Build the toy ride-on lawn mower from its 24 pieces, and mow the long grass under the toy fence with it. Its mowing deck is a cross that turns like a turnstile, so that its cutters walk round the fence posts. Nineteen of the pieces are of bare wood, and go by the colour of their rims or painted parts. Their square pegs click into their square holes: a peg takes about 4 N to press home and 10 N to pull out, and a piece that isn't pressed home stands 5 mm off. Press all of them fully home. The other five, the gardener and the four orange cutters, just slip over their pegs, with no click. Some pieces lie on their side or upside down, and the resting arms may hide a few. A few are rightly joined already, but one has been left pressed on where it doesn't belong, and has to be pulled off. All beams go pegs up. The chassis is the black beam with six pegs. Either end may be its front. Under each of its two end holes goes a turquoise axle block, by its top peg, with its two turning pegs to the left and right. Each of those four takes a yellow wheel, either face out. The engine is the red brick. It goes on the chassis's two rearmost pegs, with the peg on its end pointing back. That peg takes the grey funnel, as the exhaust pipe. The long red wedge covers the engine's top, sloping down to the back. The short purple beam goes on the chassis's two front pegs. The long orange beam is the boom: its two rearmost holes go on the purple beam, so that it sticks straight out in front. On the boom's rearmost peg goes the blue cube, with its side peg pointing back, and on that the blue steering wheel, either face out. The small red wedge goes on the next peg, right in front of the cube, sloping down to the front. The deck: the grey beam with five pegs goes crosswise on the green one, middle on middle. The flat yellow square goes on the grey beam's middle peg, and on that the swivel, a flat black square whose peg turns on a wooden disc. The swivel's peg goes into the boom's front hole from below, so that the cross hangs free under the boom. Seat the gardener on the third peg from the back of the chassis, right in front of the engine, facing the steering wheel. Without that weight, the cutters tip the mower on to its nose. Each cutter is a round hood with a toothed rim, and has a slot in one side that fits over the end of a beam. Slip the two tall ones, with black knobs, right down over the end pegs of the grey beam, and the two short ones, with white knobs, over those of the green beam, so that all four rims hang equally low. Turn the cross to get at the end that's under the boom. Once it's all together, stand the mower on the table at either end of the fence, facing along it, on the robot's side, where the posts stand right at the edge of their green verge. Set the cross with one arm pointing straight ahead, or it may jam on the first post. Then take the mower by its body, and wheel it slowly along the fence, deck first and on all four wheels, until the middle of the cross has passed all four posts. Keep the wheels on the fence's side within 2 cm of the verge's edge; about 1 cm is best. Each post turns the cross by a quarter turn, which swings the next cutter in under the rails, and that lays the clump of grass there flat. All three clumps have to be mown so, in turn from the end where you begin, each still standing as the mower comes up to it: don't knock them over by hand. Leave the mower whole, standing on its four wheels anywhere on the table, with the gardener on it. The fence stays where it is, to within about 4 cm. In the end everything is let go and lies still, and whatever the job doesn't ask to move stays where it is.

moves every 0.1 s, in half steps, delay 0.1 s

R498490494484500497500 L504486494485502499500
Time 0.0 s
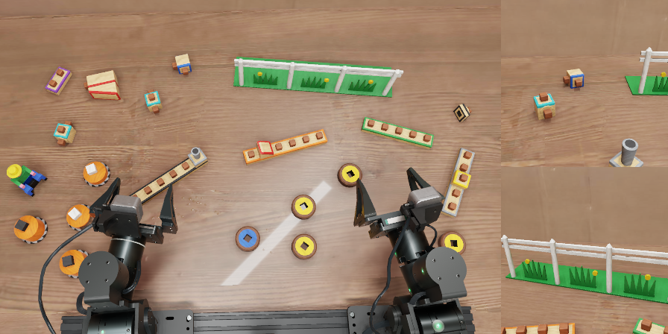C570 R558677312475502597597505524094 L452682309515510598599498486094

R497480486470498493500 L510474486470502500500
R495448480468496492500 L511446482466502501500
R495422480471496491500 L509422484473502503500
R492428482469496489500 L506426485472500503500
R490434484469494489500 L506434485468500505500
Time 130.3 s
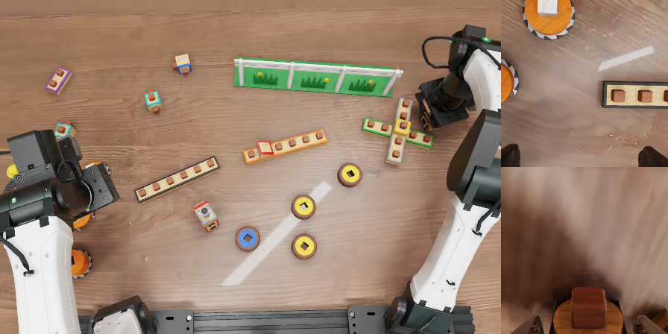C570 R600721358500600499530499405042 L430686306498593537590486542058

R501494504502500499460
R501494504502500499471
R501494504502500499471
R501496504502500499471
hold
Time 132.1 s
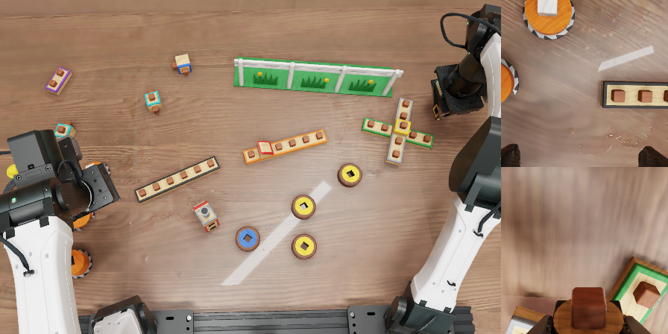C570 R604705357499600498509498400031 L430686306498593537590486542058

R555476481504558499490
R556482477502556499490
R556484477504556499490
R556486479504556499490
R552492478504556499490
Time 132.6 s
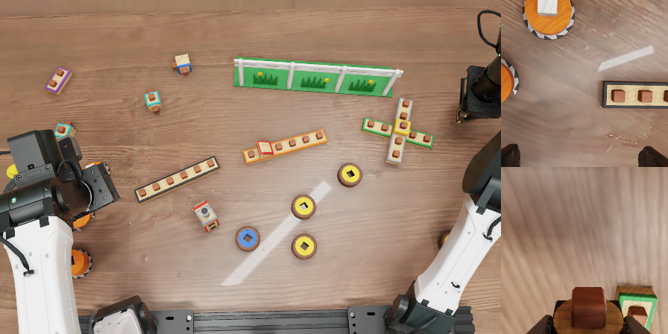C570 R615704353499600499475499403031 L430686306498593537590486542058

R550496479504556499490
R542514480502556499490
R536532481502554499490
R519530481499540503490
R506534481497534503490
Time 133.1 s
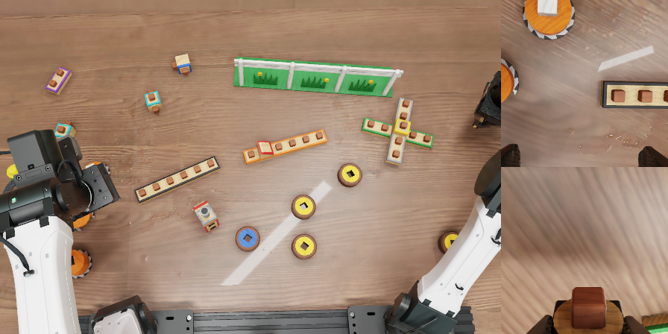C570 R623707351500600500447501415031 L430686306498593537590486542058

R502536487499528503490
R499540485497524503490
R499532485497522503490
R499524485497518503490
R499526485497514503490
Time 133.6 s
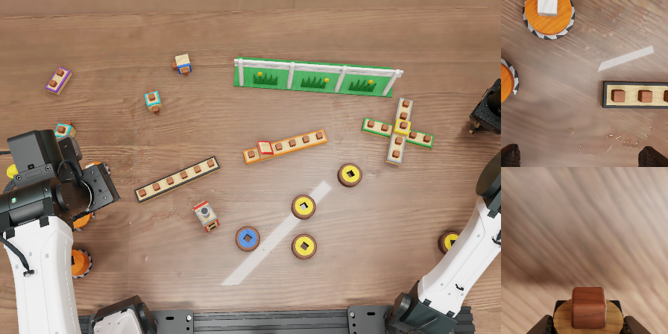C570 R624712351500600501438501422031 L430686306498593537590486542058

R499528485497512503490
R499528485497510503490
R499530485497508503490
R499530485497508503490
R499526484495508504490
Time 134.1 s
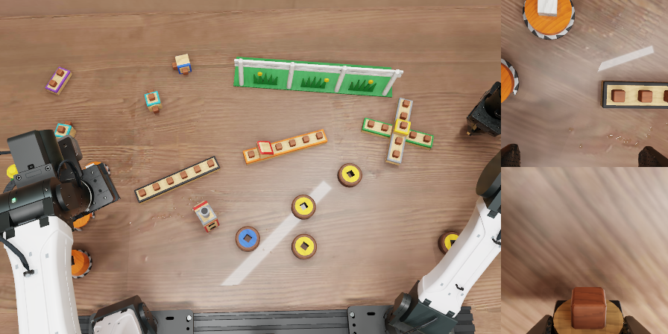C570 R624715351501600502436502423031 L430686306498593537590486542058

R499520484495506504490
R499518484495506504490
R499518484495506504490
R497518484495506504490
R497518484495506504490
R499514490
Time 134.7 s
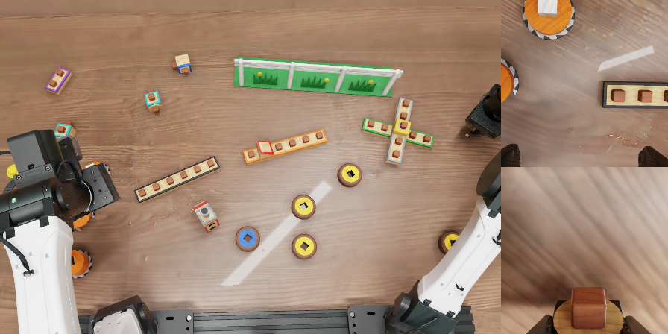C570 R624716350500600500435500424031 L430686306498593537590486542058

R500508494
R499506498
R497506499
R498504501
R497504499
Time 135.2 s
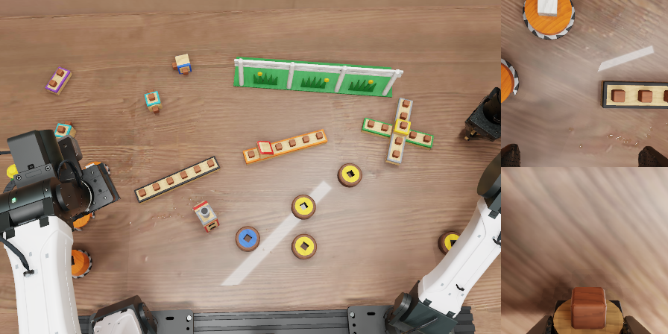C570 R624717349499600500433499425031 L430686306498593537590486542058

hold
hold
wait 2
R495514498498498501490
R489528491494498502490
R489526493494498502490
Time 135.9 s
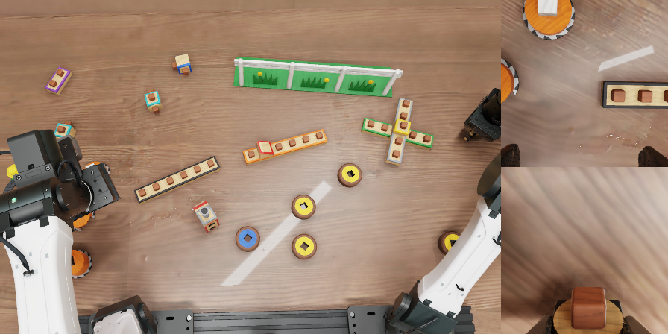C570 R623719349499600499433499425031 L430686306498593537590486542058

R493520498
R498512507500498500490
R501510510504498499490
R500510506502498499528
R496508501498498501528
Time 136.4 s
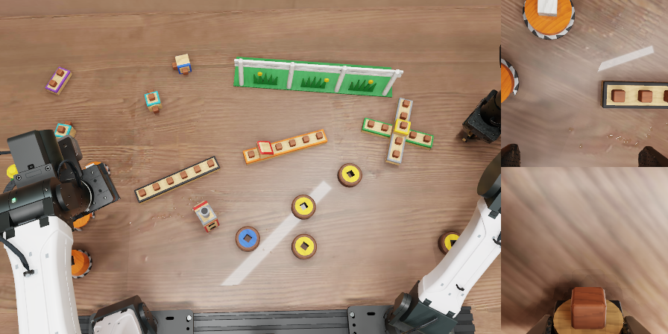C570 R624720350500600501433501425036 L430686306498593537590486542058

R496506499498498501522
R496506499
R496506499
R496506499
R496506499
R497506499
R499484504502498499500
R504464511505498496500
R506444511505500496500
R510426511507500496500
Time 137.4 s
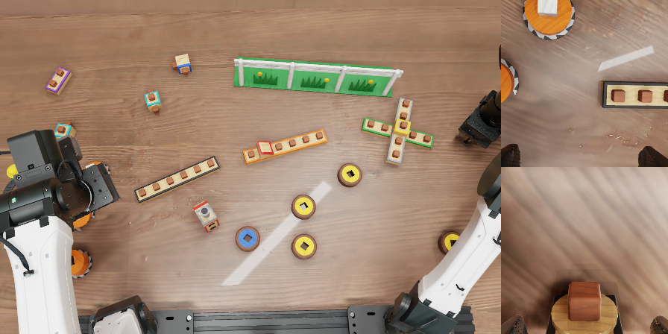C570 R623719349499600499433499425058 L430686306498593537590486542058

R510420509506488500500
R506418504506474504500
R504410511512462504500
R509408514520454504500
R511406513526452502500
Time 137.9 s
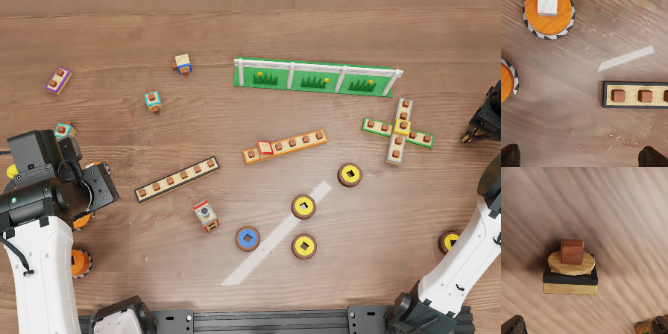C570 R622707349495600499445496417058 L430686306498593537590486542058

R510398511529450499500
R508386512534450495500
R506376513539450491500
R508378510537448492500
R508386506535448492500
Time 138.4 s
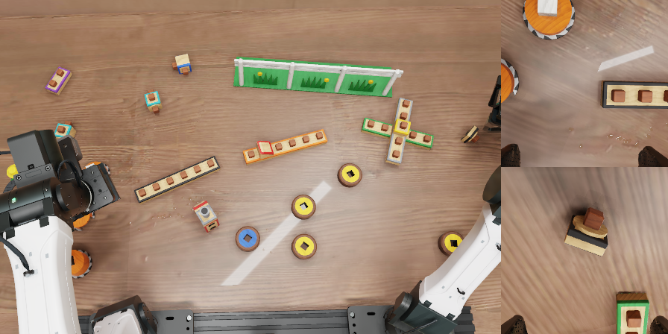C570 R623695349491599510472507404058 L430686306498593537590486542058

R510404505533446491500
R509414501531446492500
R508424499529444492500
R508430499529444492500
R510438499530444494500
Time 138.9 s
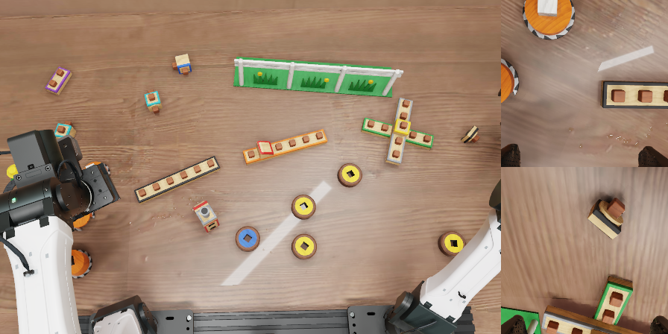C570 R624688349486597518503519402058 L430686306498593537590486542058

R511442496530444494500
R512446498530444494500
R512450498529444492500
R510454499531444492500
R510462499530444494500
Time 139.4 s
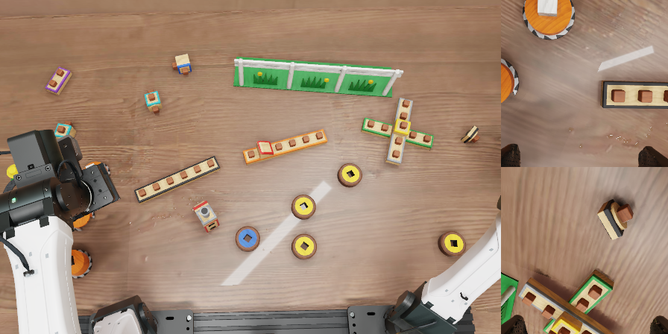C570 R627685347479595524533530410058 L430686306498593537590486542058

R509464497532444493500
R510466499533444493500
R510472499535446490500
R508474497536448488500
R507476496536450488500
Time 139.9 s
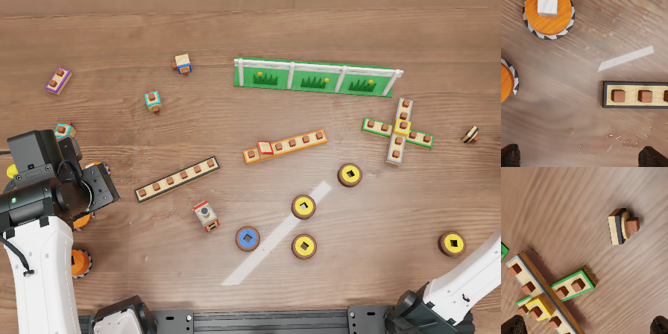C570 R629685346472591530559541430058 L430686306498593537590486542058

R504464494536450488500
R504452494540448486500
R504452494540448486500
R504454492540448486500
R504458492542450486500
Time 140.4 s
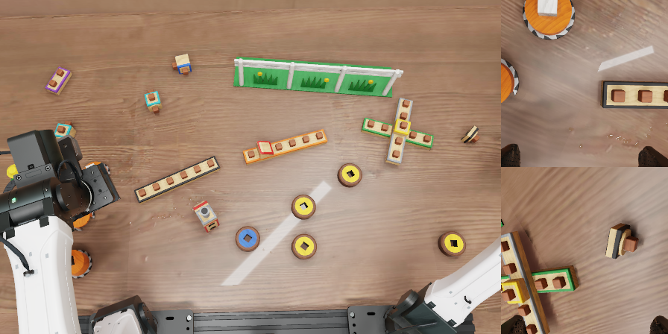C570 R631685344466587536578547458058 L430686306498593537590486542058

R504462492542452486500
R501464491542452486500
R504460492543452483500
R502460495543454483500
R502462495545454483500
